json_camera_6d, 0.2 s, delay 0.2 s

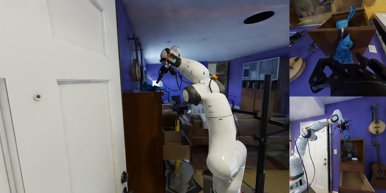R 123 -141 1122, -41 76 50, -25 44 -87, 86. Camera 108, -4 -99 -14
{"arm": {"position": [0.123, -0.141, 1.122], "rotation": [0.878, 0.479, -0.010, -0.247, 0.436, -0.865], "gripper": 0.086}}

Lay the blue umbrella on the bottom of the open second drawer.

{"arm": {"position": [0.094, -0.087, 1.149], "rotation": [0.855, 0.518, -0.028, -0.276, 0.408, -0.870], "gripper": 0.086}}
